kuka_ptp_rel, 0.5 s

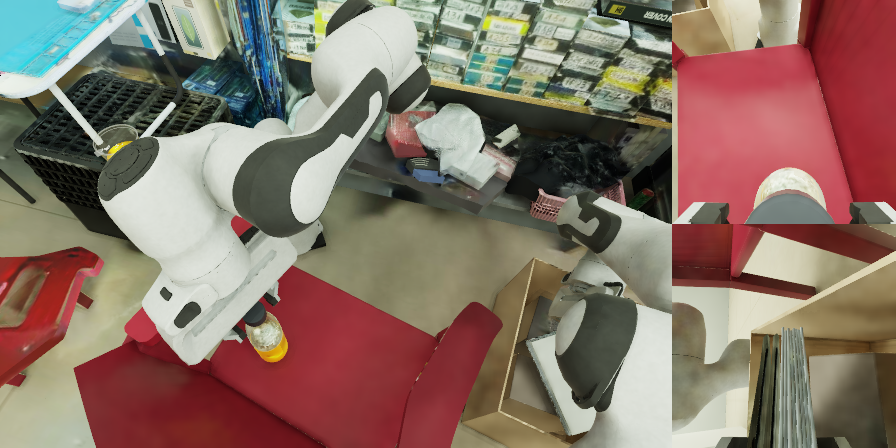R joints -48 19 -23 -114 5 65 -53, 318 -229 263, -83 -39 -40, 33 23 -91, 25. L joints -86 -48 42 -129 49 88 -42, -199 33 477, 15 -28 -95, -93 -36 -4, 54. Camera -191 -177 997, 28 47 -84, 87 -50 1

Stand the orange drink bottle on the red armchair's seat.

R: PTP_REL {A1 -0.18, A2 1.00, A3 0.09, A4 -0.25, A5 0.38, A6 1.17, A7 0.06}
R: GRIP(0.0)
L: PTP_REL {A1 0.21, A2 -0.32, A3 0.84, A4 -1.92, A5 0.92, A6 1.56, A7 -0.74}
L: GRIP(13.1)
